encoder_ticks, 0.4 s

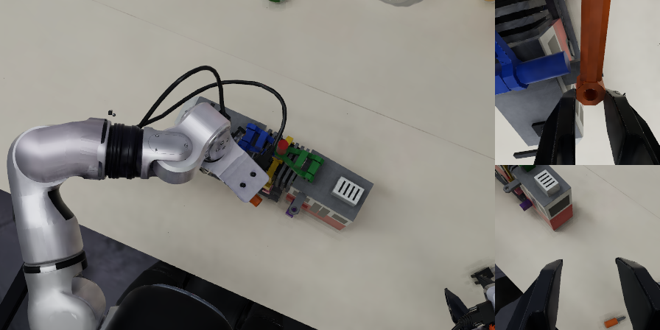R joints -117 -126 88 -8 57 44 73, 230 -282 259, 53 49 -69, 68 -73 0, 41. L joints -115 55 -93 -15 -30 50 -74, 276 89 154, 1 1 -100, -95 32 -1, 20. Camera 105 -42 946, 23 10 -97, 40 -92 0
717,612,3053,1958,2697,2546,2874,41,743,2672,986,1882,1703,2614,1210,20

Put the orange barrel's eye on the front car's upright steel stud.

717,612,3053,1958,2697,2546,2874,41,752,2670,974,1876,1694,2615,1233,0
